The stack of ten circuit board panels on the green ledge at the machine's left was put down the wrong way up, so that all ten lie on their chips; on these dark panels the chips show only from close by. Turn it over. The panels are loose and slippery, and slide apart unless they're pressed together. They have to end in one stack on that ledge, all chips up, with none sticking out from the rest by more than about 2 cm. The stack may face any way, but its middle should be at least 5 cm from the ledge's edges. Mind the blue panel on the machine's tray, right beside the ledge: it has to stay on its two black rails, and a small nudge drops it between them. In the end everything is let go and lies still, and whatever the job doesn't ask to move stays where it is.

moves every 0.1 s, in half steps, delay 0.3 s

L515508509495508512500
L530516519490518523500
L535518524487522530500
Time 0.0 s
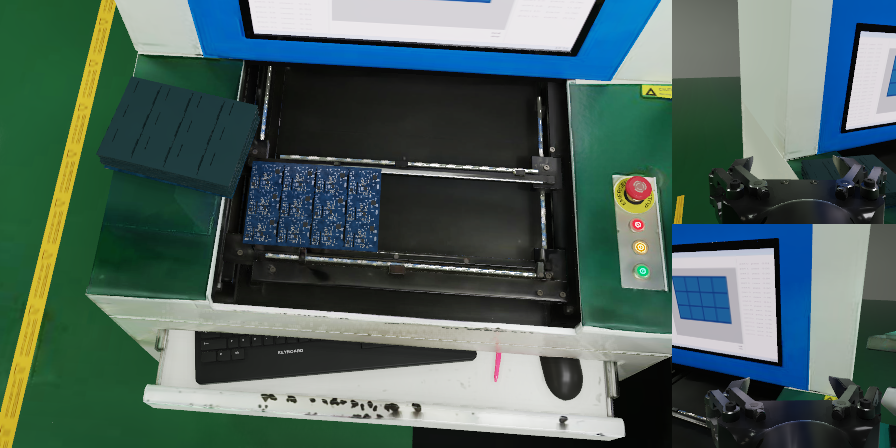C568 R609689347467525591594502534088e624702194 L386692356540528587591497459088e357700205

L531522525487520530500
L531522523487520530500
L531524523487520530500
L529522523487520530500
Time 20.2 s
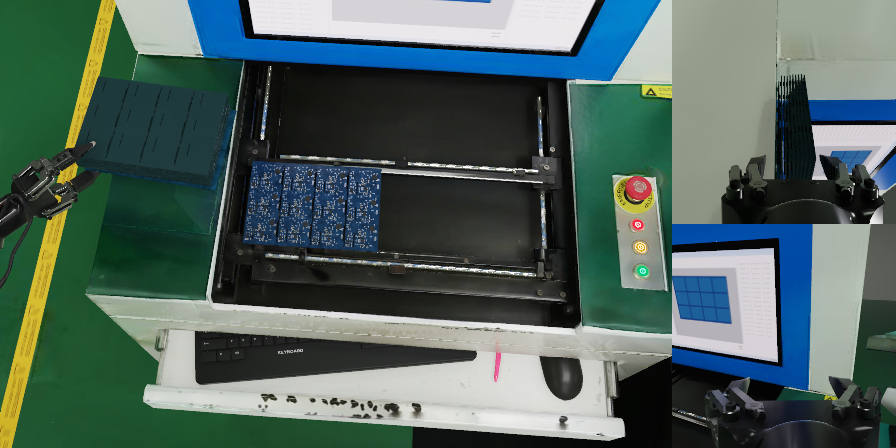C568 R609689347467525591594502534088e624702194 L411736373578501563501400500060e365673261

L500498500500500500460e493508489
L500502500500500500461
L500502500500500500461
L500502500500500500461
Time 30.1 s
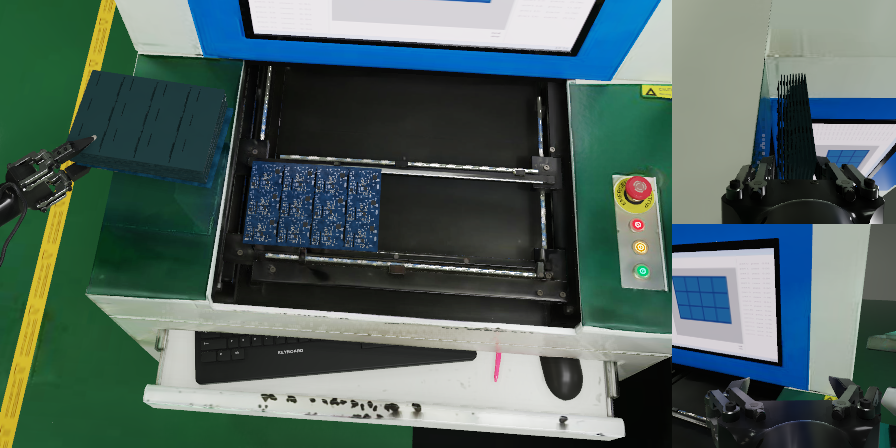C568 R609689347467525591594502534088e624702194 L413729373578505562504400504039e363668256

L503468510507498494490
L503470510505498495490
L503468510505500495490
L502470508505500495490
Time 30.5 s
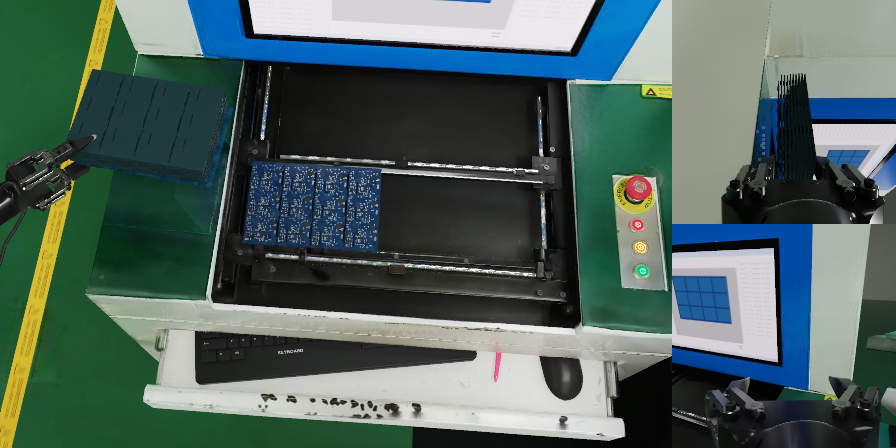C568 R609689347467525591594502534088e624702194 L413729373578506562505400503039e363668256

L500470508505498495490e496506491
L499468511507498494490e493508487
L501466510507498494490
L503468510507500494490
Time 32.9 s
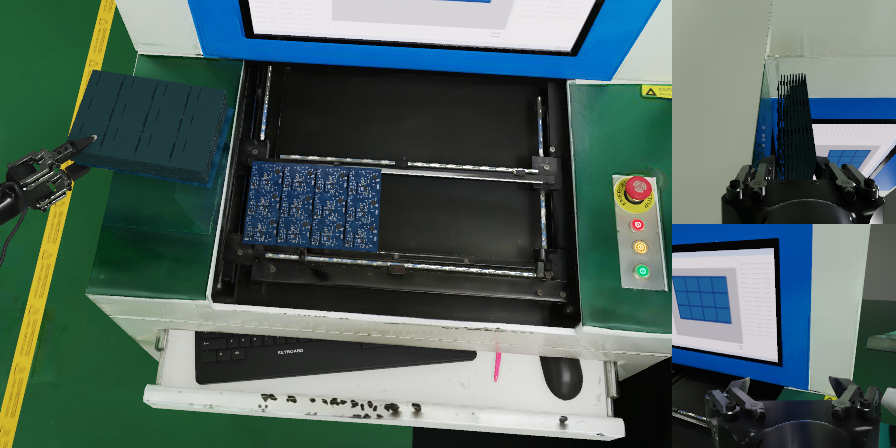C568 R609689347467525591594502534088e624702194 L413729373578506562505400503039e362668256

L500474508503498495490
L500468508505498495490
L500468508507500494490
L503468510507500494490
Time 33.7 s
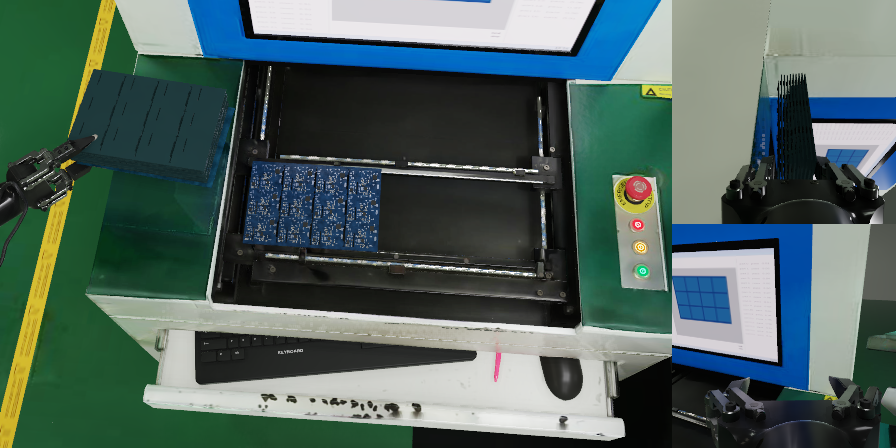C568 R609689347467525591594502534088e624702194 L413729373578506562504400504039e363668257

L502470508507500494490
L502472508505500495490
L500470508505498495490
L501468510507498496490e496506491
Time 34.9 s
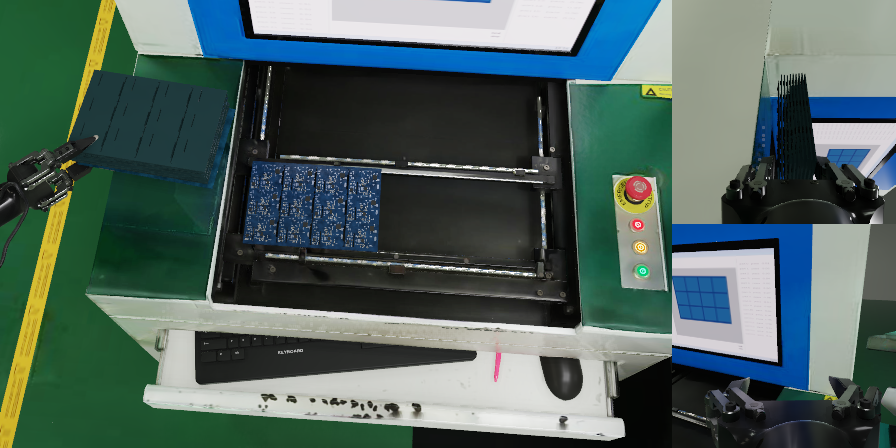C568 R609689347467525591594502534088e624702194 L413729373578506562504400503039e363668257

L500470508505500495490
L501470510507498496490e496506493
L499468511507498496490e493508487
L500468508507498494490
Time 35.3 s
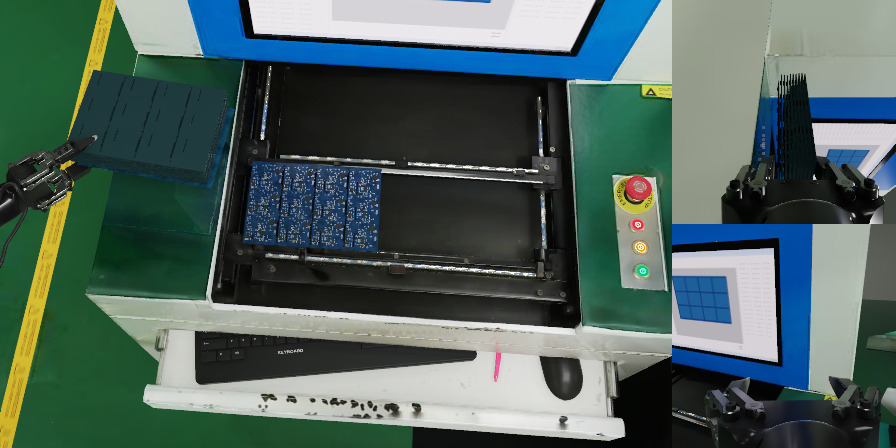C568 R609689347467525591594502534088e624702194 L413729373578505562504400504039e363668257

L503470510505500495490
L500470508505500495490
L501468510505498495490e499500496
L499466511507498494490e496504491
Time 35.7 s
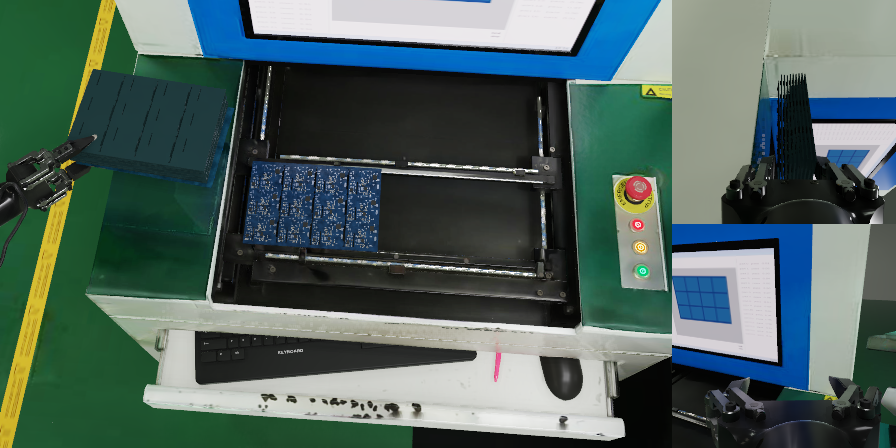C568 R609689347467525591594502534088e624702194 L413729373578505562504400503039e362668256

L501466510507498494490
L503470510507500494490
L503470510505500495490
L500470508505498495490
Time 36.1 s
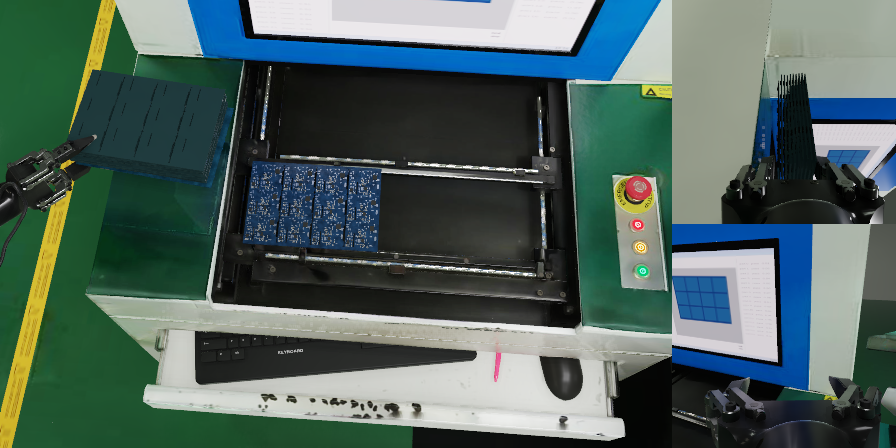C568 R609689347467525591594502534088e624702194 L413729373578505562504400503039e363668256

L498472509505498497490e493506487
L500468508507498496490e492510486
L500468508507500494490
L503468510505500495490
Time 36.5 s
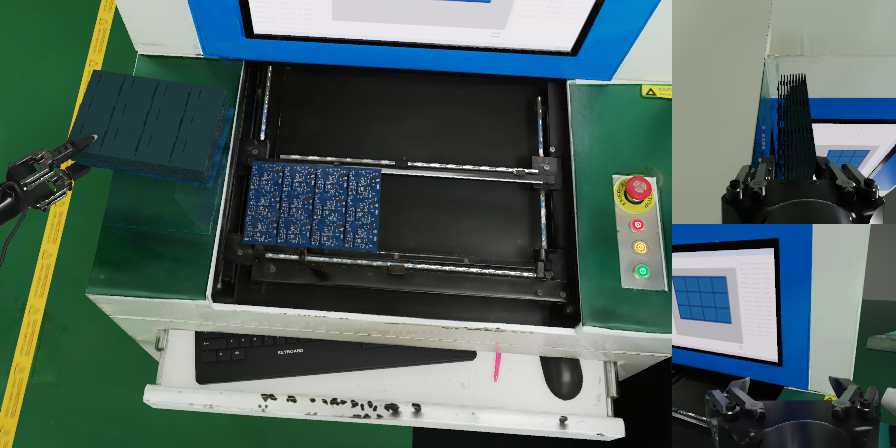C568 R609689347467525591594502534088e624702194 L413729373578506562504400504039e363667257

L503470510505498495490e497502495
L501468510507498494490e493506489
L500468508507498494490
L503470510505500497490
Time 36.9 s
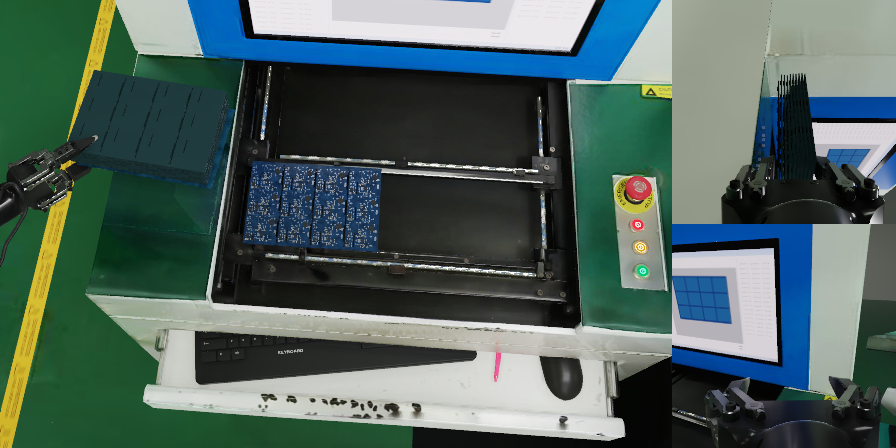C568 R609689347467525591594502534088e624702194 L413729373578506562504400504039e363668257

L501468510505500495490
L501468510507500494490
L499470511507498496490e493506489
L498472509505498497490e490510484
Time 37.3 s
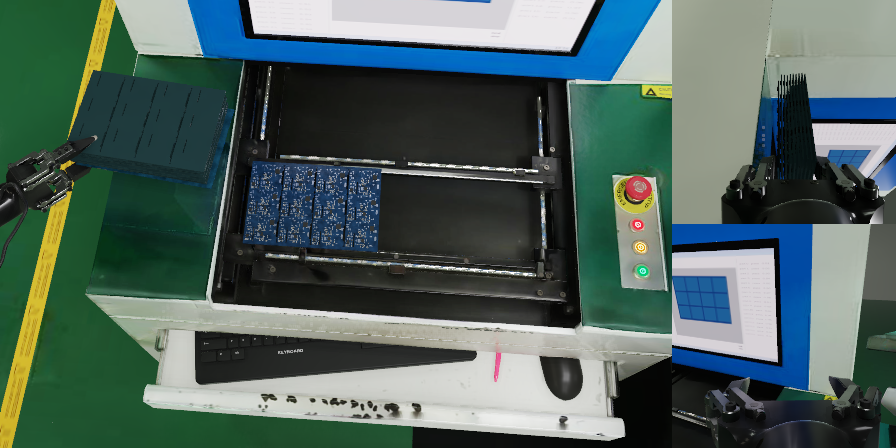C568 R609689347467525591594502534088e624702194 L413729373578506562504400504039e362668256

L500466508505498495490
L504466509507500494490
L503468510507498494490
L500472508505498495490
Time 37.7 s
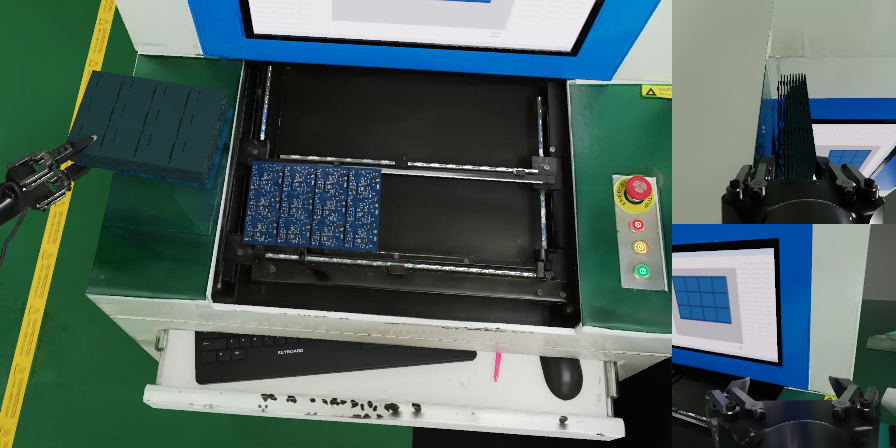C568 R609689347467525591594502534088e624702194 L413730373578506562505400503039e363668256

L500472508505498495490
L500468508505500495490
L500468508505500495490
L501468510507498496490e496506493
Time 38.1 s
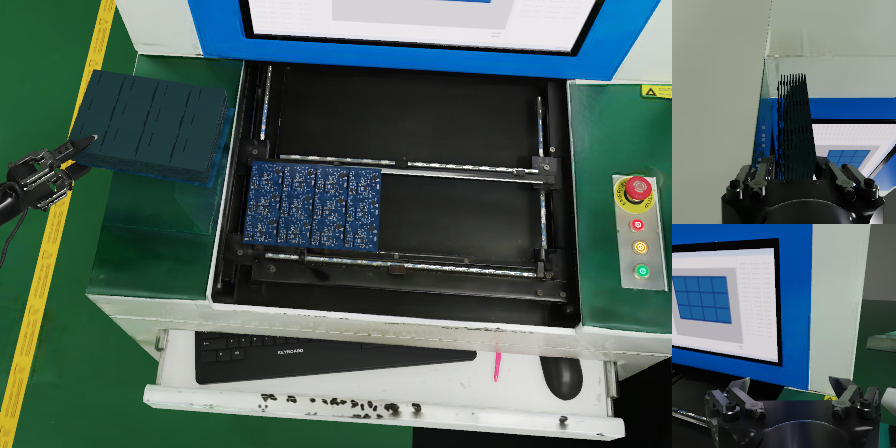C568 R609689347467525591594502534088e624702194 L413729373578506562504400503039e363668256

L499468511507498494490e493510487
L500468508507498494490
L503470510505500495490
L501470510505500495490
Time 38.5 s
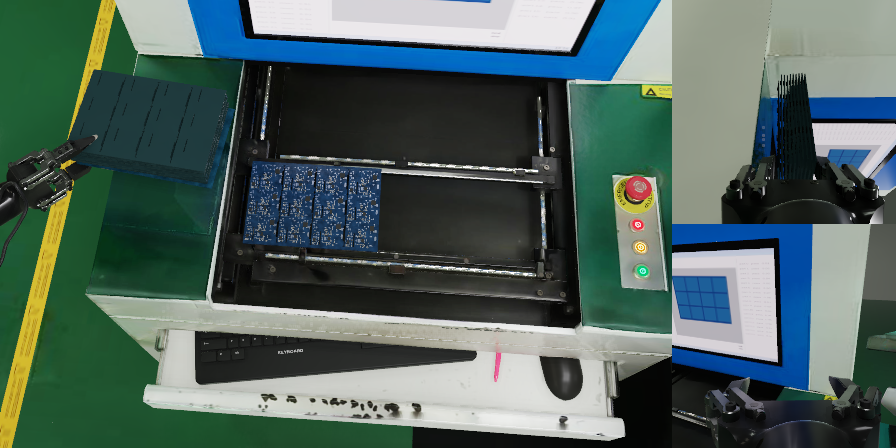C568 R609689347467525591594502534088e624702194 L413729373578506562505400503039e363667257

L501468510505498495490e496506493
L499468511507498494490e493508487
L500466508507498494490
L503470510505500497490
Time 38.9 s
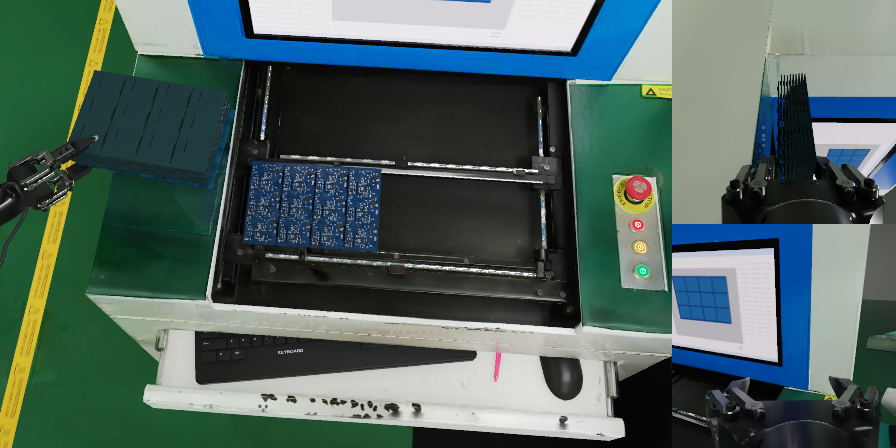C568 R609689347467525591594502534088e624702194 L413730373578506562504400504039e363667257

L502470508505500497490
L501468510507498494490e496506493
L501468510507498494490e494508491
L500470508507498494490
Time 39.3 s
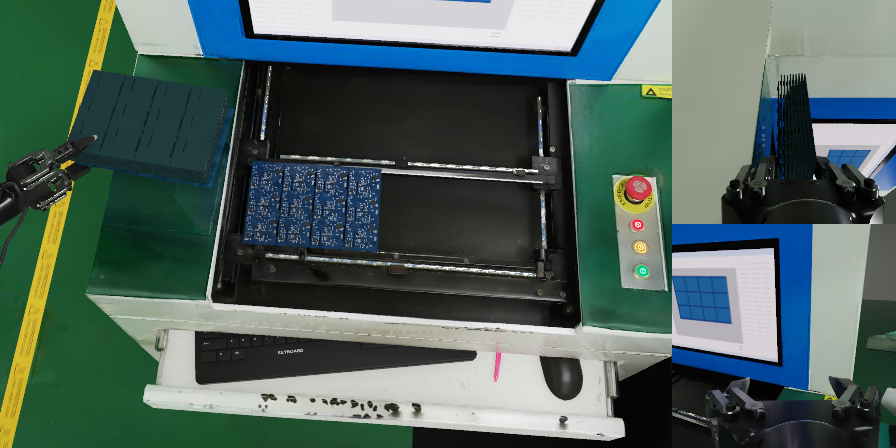C568 R609689347467525591594502534088e624702194 L413729373578506562505400504039e363668257

L502470508505500495490
L502470508505500495490
L503470510505500497490e497502495
L499468511507498496490e493508489
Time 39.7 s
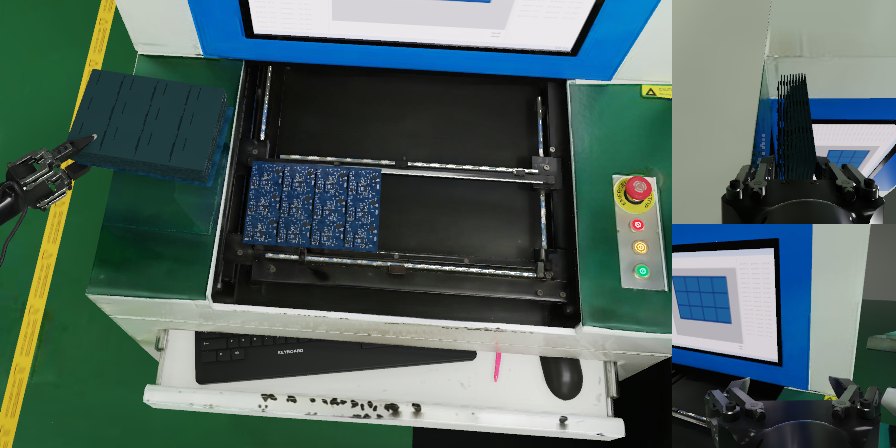C568 R609689347467525591594502534088e624702194 L413729373578505562504400503039e362668256

L499468511507498494490
L500468508507498494490
L500470508505498495490
L500468508505498495490
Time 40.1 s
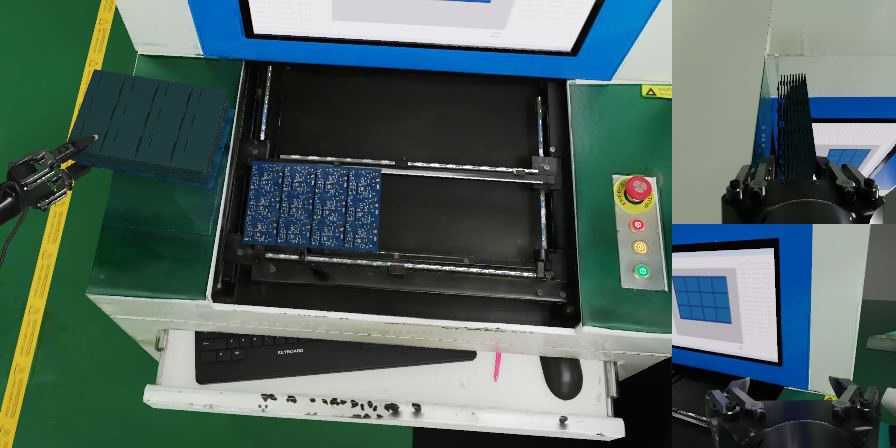C568 R609689347467525591594502534088e624702194 L413729373578506562505400503039e363668256

L501468510507500494490
L501468510507500494490
L500472508505498495490
L500474506505498497490
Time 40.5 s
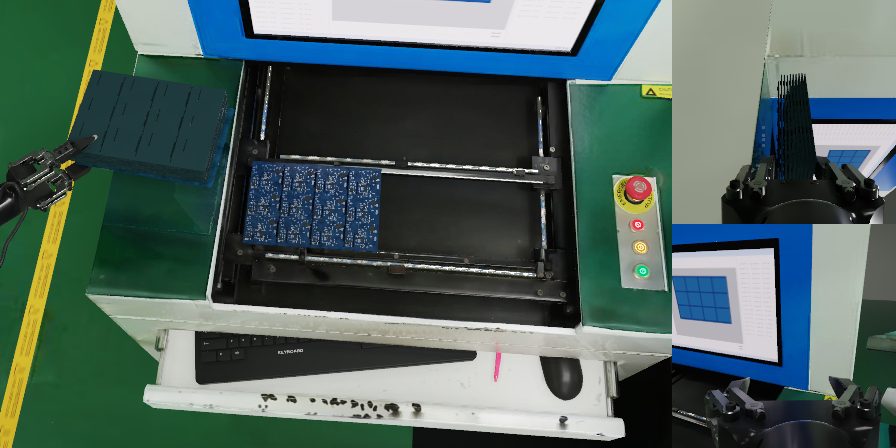C568 R609689347467525591594502534088e624702194 L413729373578506562505400504039e362668256

L500470508505498495490
L501468510505500495490
L500470508505500495490
L501470510505498497490e496506491
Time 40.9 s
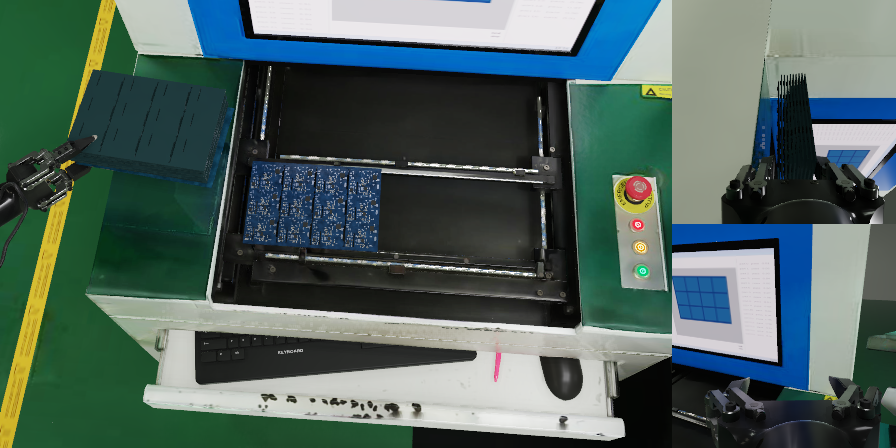C568 R609689347467525591594502534088e624702194 L413729373578505562504400503039e363668256

L499468511507498496490e493510487
L502466508507498494490
L503468510507500494490
L501468510507500494490
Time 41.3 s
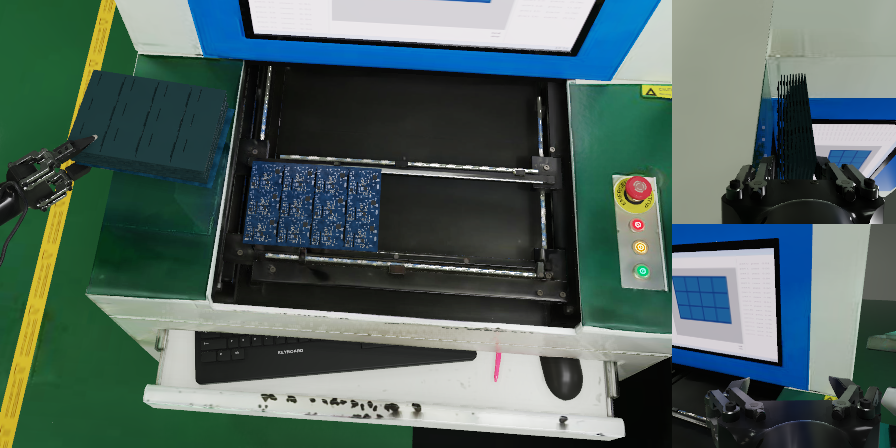C568 R609689347467525591594502534088e624702194 L413730373578506562505400504039e363668257

L501468510507498494490
L500470508505498495490
L500470508505498495490
L500470508505500495490
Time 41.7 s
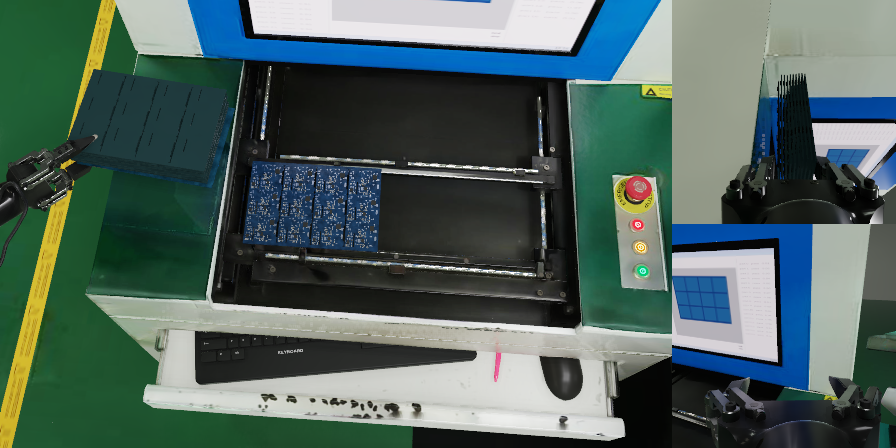C568 R609689347467525591594502534088e624702194 L413729373578505562504400503039e363668257

L500470508505500495490
L501470510505498497490e497500495
L499468511507498496490e493506489
L501466510507498494490
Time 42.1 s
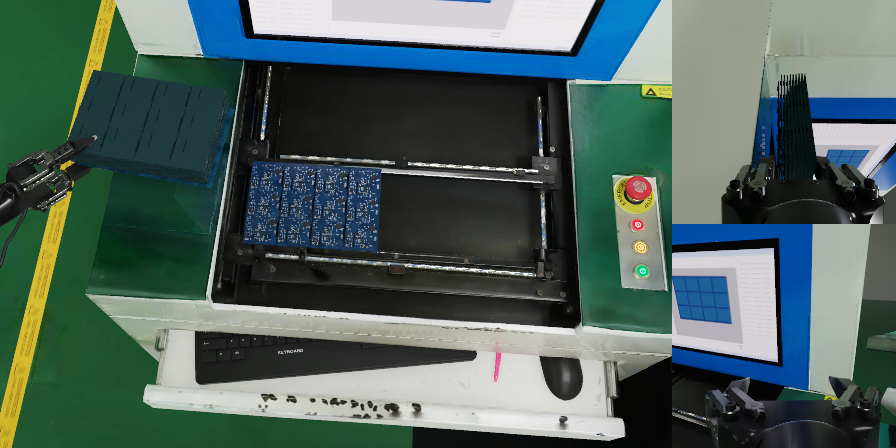C568 R609689347467525591594502534088e624702194 L413729373578505562504400504039e363668257

L503468510507500494490
L500468508507498494490
L500468508507498494490
L503468510505500495490
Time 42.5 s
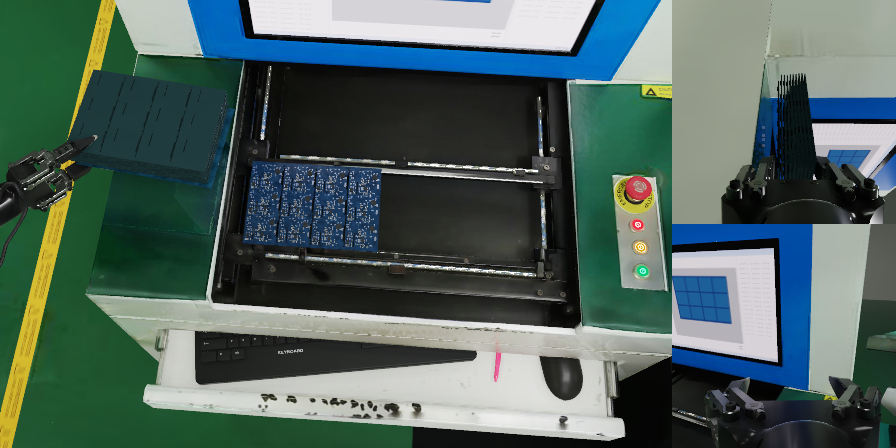C568 R609689347467525591594502534088e624702194 L413729373578506562504400503039e363668256

L503468510505500495490
L501468510505498497490
L499468511507498494490
L500468508507498494490
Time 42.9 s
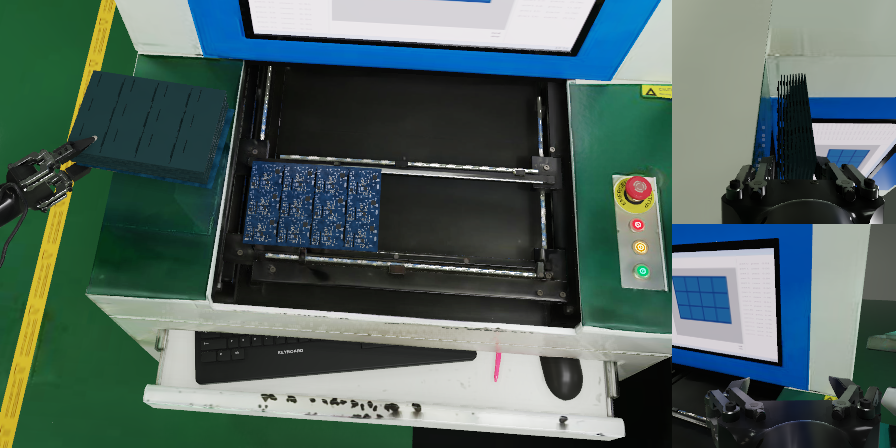C568 R609689347467525591594502534088e624702194 L413729373578505562504400504039e363668257

L500470508505498495490
L500472508505500495490
L501468510507500494490
L499470511507498496490e497504495
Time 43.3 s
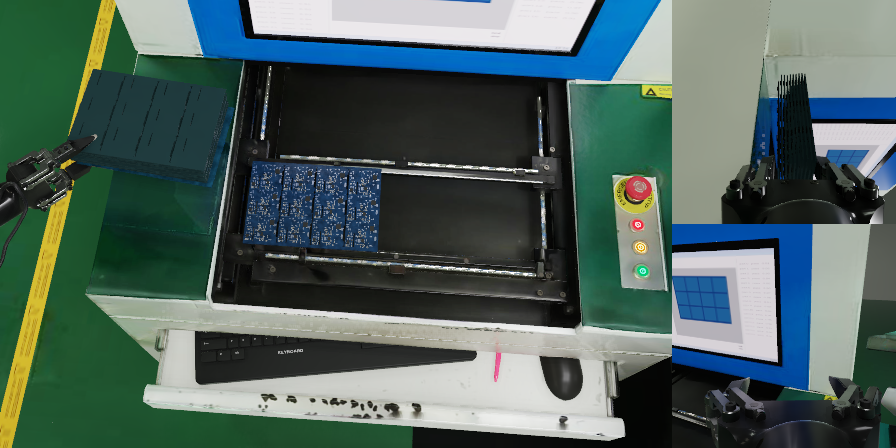C568 R609689347467525591594502534088e624702194 L413729373578505562504400503039e363667257

L500474508505498497490e496504491
L500470508505498495490
L504468509505500495490
L502470508505500495490
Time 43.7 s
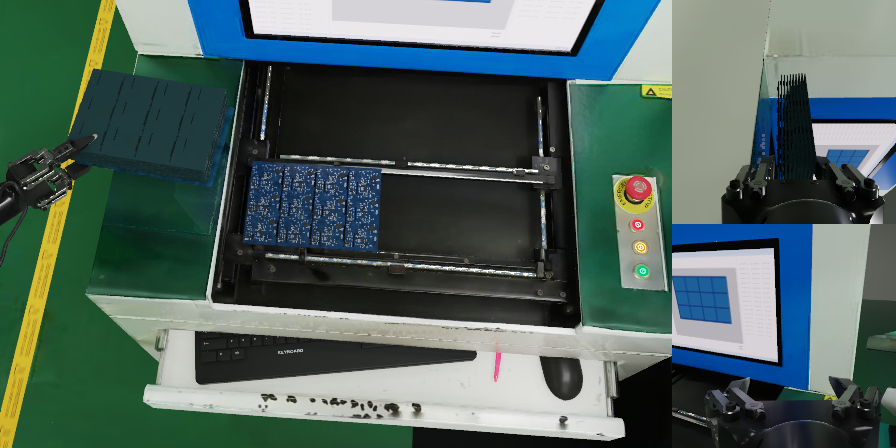C568 R609689347467525591594502534088e624702194 L413729373578505562504400503039e363667257

L501468510507498494490
L499468511507498494490
L501468510507498494490
L502470508505500495490
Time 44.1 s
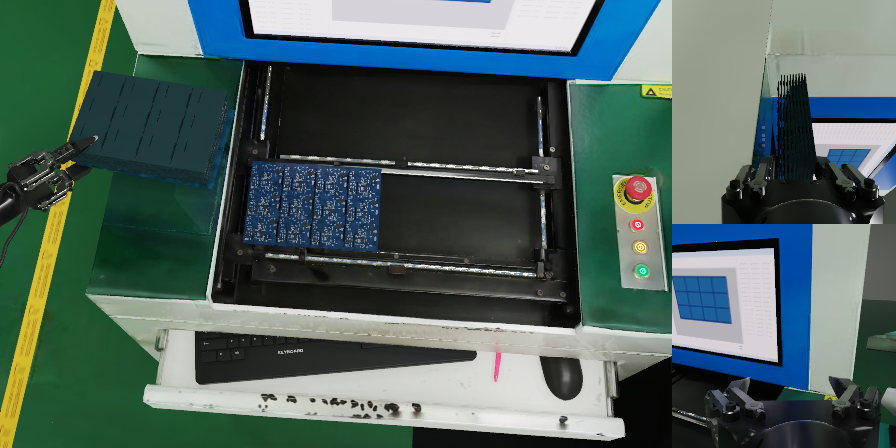C568 R609689347467525591594502534088e624702194 L413730373578506562504400504039e363668257

L500470508505500495490
L501468510505498497490
L499468513507498496490
L501468510507498494490
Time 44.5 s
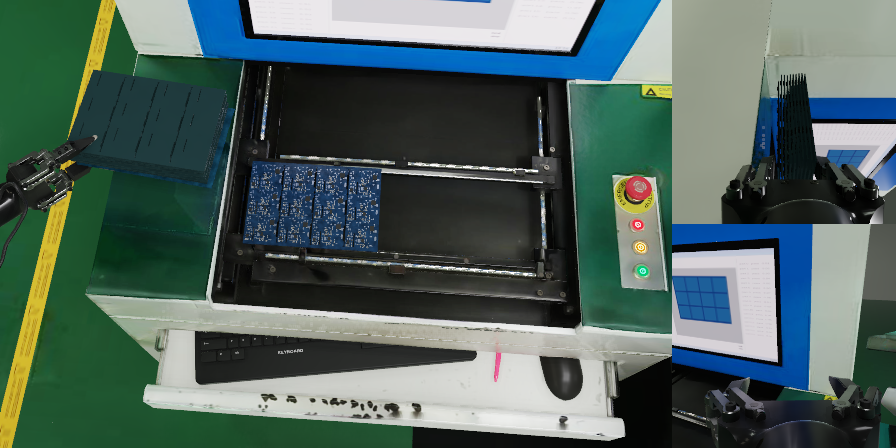C568 R609689347467525591594502534088e624702194 L413729373578505562504400504039e363667257

L502472508505500495490
L502472508505500495490
L500472508505498495490
L500472508507498496490
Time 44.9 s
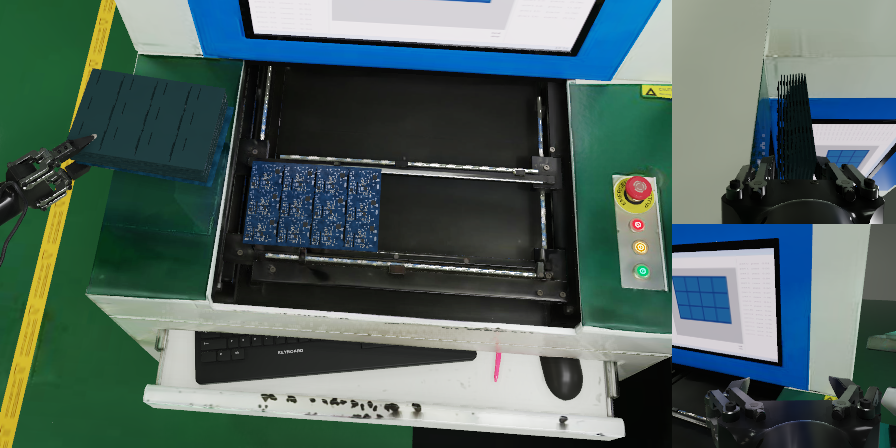C568 R609689347467525591594502534088e624702194 L413729373578505562504400503039e363667257

L500470508507498496490
L500470508505500495490
L500470508505500495490
L501470510507498494490
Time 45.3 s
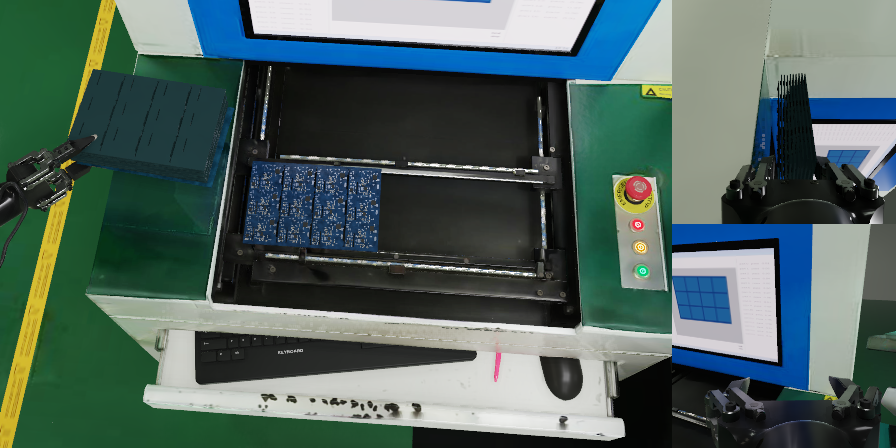C568 R609689347467525591594502534088e624702194 L413729373578505563504400503039e363667257

L501470510507498494490
L502470508505500495490
L503468510505500495490
L501468510507498496490
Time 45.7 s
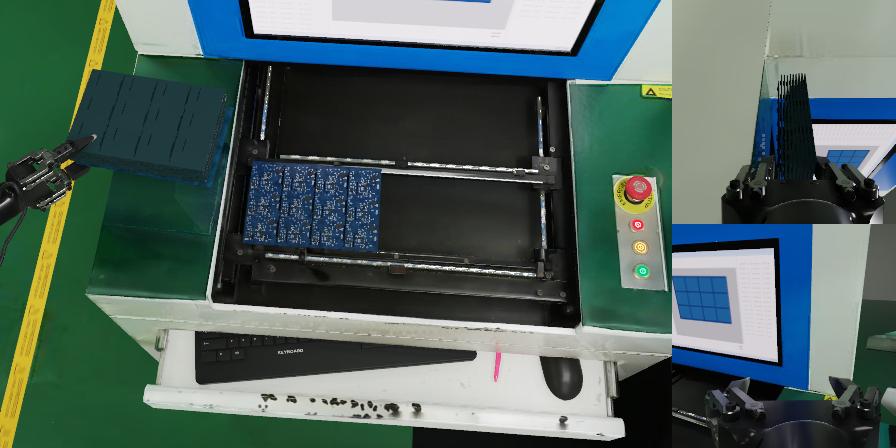C568 R609689347467525591594502534088e624702194 L413729373578505562504400503039e363667257

L501468510507498496490
L503468510505500495490
L502470508505500495490
L501470510505498497490
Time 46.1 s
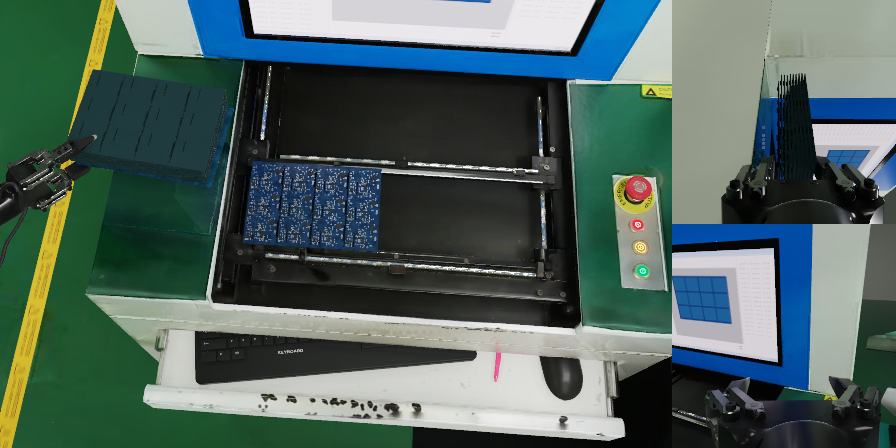C568 R609689347467525591594502534088e624702194 L413729373578505562504400503039e363667257

L501470510507498496490
L500468508507498494490
L500470508505500495490
L500472508505500495490
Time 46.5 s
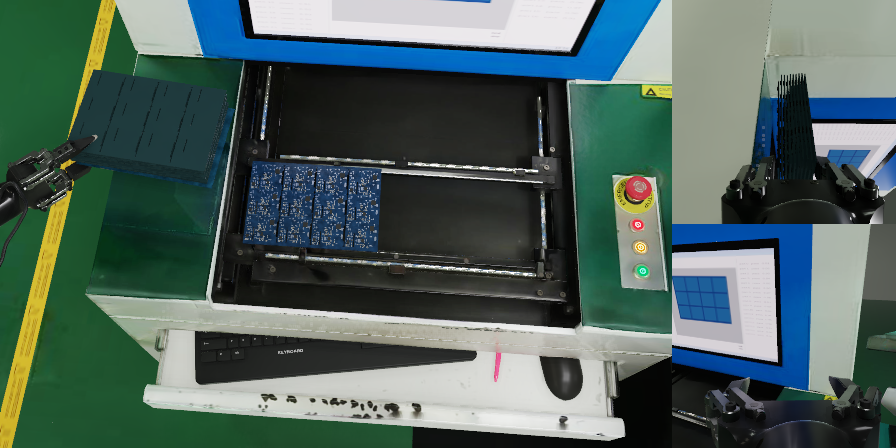C568 R609689347467525591594502534088e624702194 L413729373578506562505400503039e363667257

L501472510505498497490
L501472510507498496490
L502470508507498494490
L500470508505500495490
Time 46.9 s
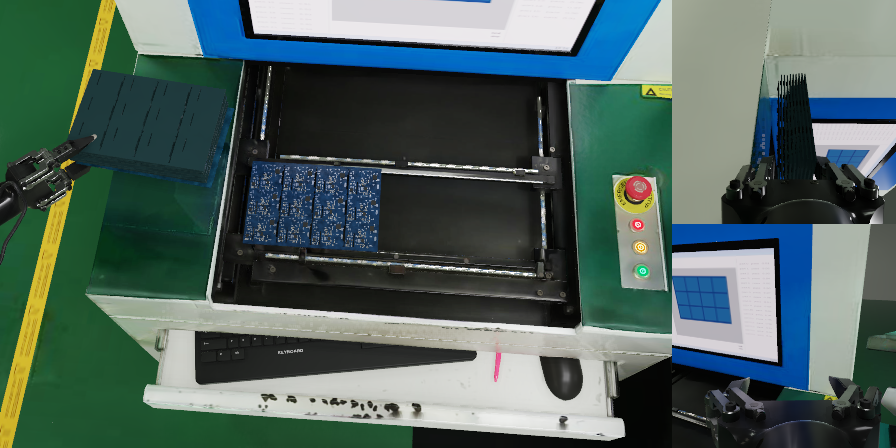C568 R609689347467525591594502534088e624702194 L413729373578506562504400503039e363667257

L502470508505500495490
L503462497504502501490
L509452485502506506490
L513442478502508508490
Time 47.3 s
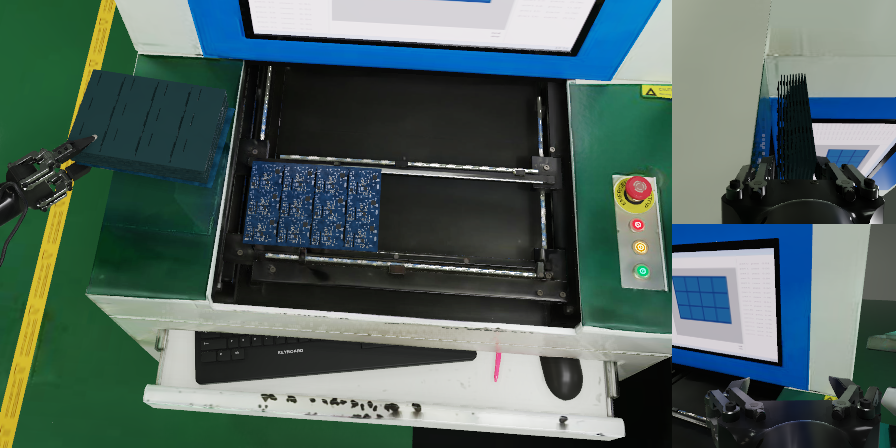C568 R609689347467525591594502534088e624702194 L413729373578505562504400503039e363666257

L517440477503510510490e524418504
L516442473501510510490
L517444471499510513490
L517440471502510514490
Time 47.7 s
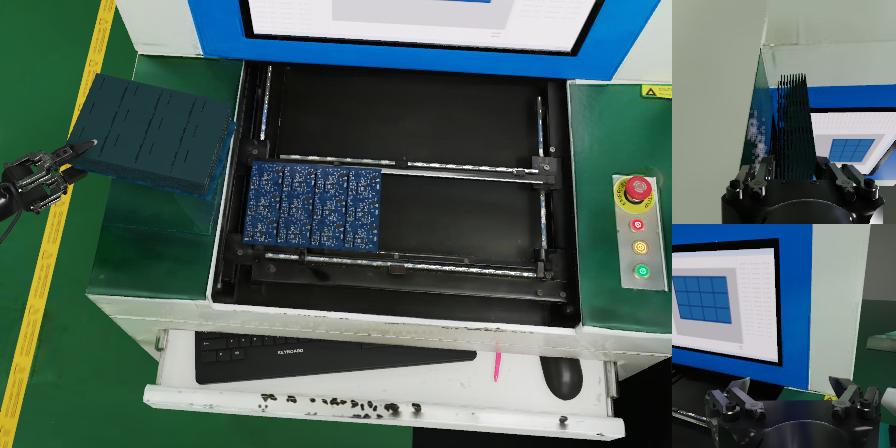C568 R609689347467525591594502534088e624702194 L414725368580512558511401505039e366657257

L517440469502512514490
L522438465500514516490e568404509
L521438463499514521490
L522438459500514523490
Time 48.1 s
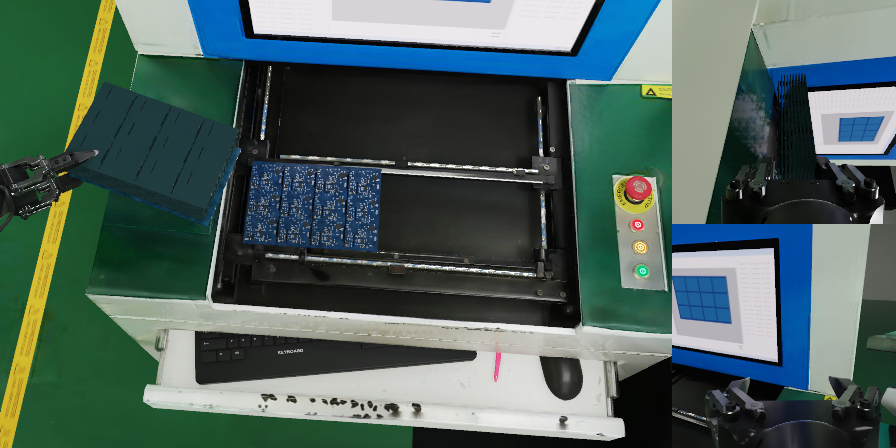C568 R609689347467525591594502534088e624702194 L417719361583523551523403507039e374640259

L522436457502514522490e574416483
L525432454503516526490
L527430454503518528490
L532428455504518530490
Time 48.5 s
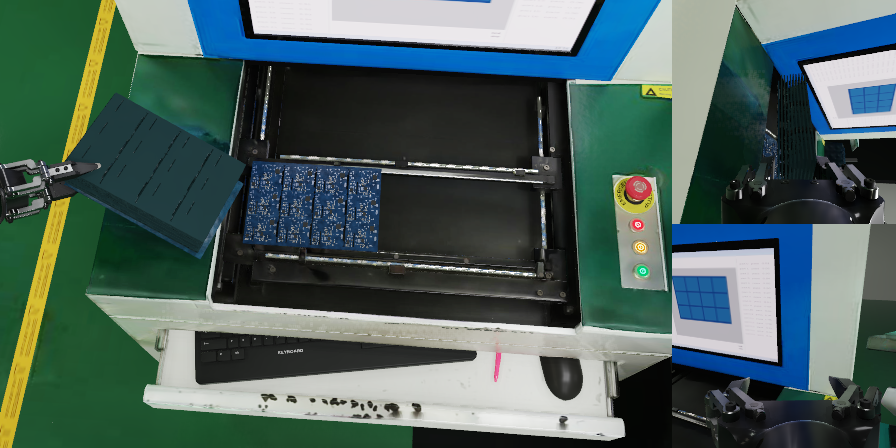C568 R609689347467525591594502534088e624702194 L420711352582539541540409506039e389622261

L530432457504518532490
L527438462505518534490
L526438466506518531490
L523442471508518531490
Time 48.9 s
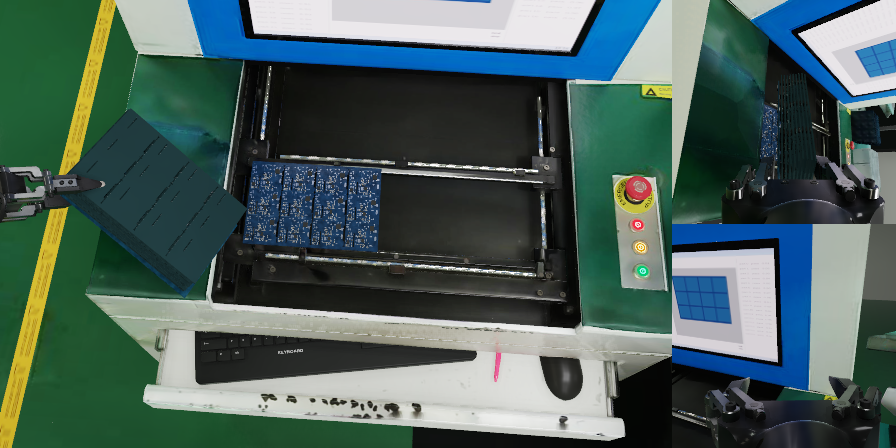C568 R609689347467525591594502534088e624702194 L425701341576558530561421500039e407607256

L523448476510518530490
L518454483511520532490
L519458487511522532490
L515462494512522532490e519482447
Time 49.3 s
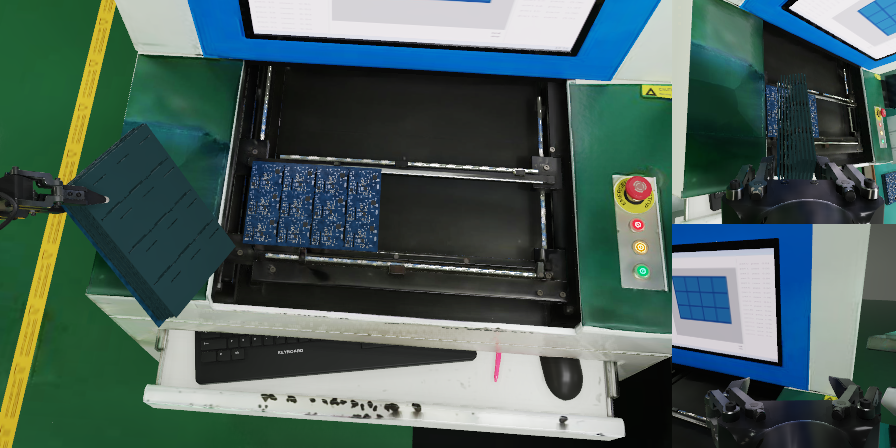C568 R609689347467525591594502534088e624702194 L428693333562575523578438489039e424597248

L512464499514522529490e504484445
L515466502515526525490
L514472505515528527490
L504478509515526527490
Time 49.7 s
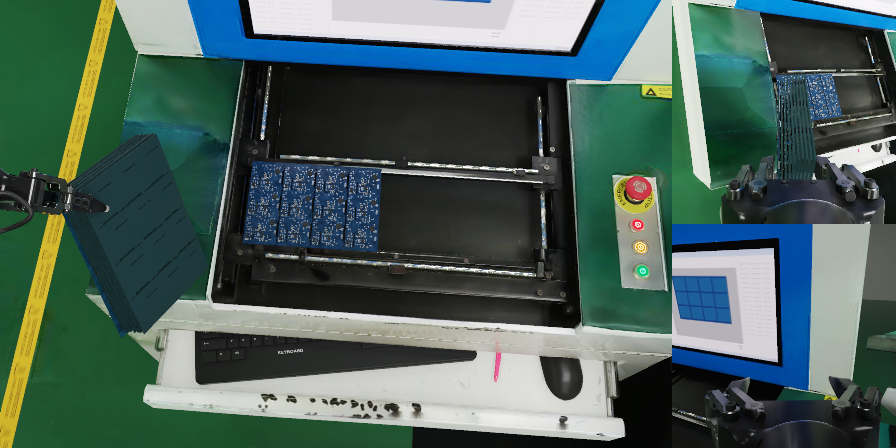C568 R609689347467525591594502534088e624702194 L429688330547586519588458476039e433593241

L503480512517526527490e493494465
L501486512519528524490e478494462
L505486511520530520490
L505488511518530520490
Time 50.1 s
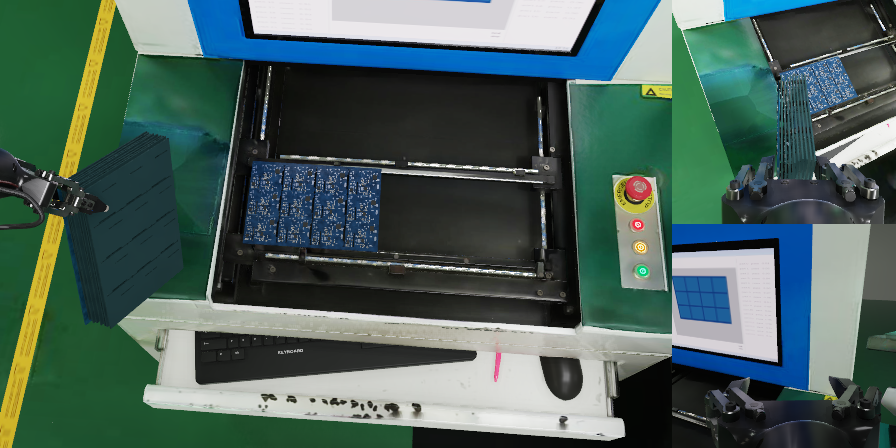C568 R609689347467525591594502534088e624702194 L429685331530593520587482455039e437591234

L499490511518530520490
L499490513522532519490e450500459
L497490511521530517490e430502454
L504488509522532513490
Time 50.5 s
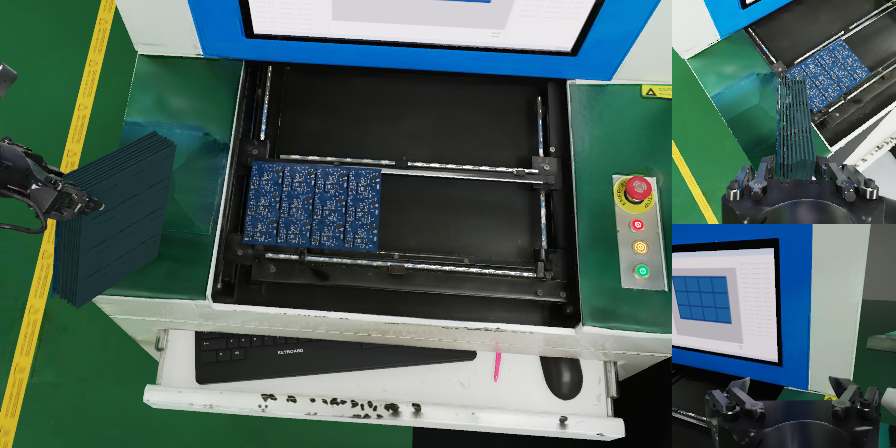C568 R609689347467525591594502534088e624702194 L428684333519595525577501437039e434591228

L506490509524534514490
L498496507524532514490e435512455
L497498505524530512490e422518456
L503498505525532508490
